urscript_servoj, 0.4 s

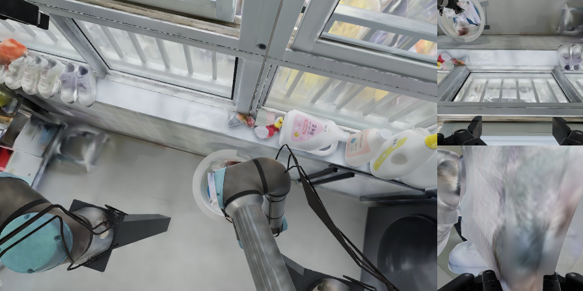R joints 122 24 94 -226 -80 -79, 232 7 -216, 17 31 -94, -90 -34 -27, 46. L joints 72 -126 112 -102 -82 -17, 373 404 766, 46 0 -89, 0 100 0, 88. Camera 155 3 1097, 26 7 -96, 27 -96 0
servoj([2.1268, 0.4105, 1.6367, -3.9367, -1.3959, -1.3714]) # right
rq_move(121) # right
servoj([1.2528, -2.1954, 1.9524, -1.7799, -1.4326, -0.2893]) # left
rq_move(0) # left

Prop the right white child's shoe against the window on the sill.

servoj([2.1219, 0.3421, 1.7309, -3.9617, -1.3947, -1.3766]) # right
rq_move(245) # right
